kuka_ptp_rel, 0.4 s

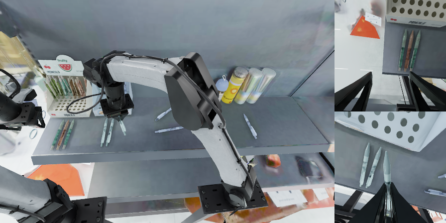R joints 50 132 116 -68 -1 31, 298 115 70, 4 9 -100, 34 -94 -7, 9. L joints 31 89 64 -57 3 27, 260 396 104, 16 3 -99, 6 -100 -2, 69. Camera -84 -1 565, 62 -11 -77, -11 -99 5

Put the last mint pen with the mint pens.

R: PTP_REL {A1 1.51, A2 6.45, A3 4.66, A4 -1.31, A5 0.16, A6 8.36}
R: GRIP(0.0)
L: PTP_REL {A1 2.21, A2 1.03, A3 -0.39, A4 0.04, A5 0.68, A6 3.55}
L: GRIP(70.2)
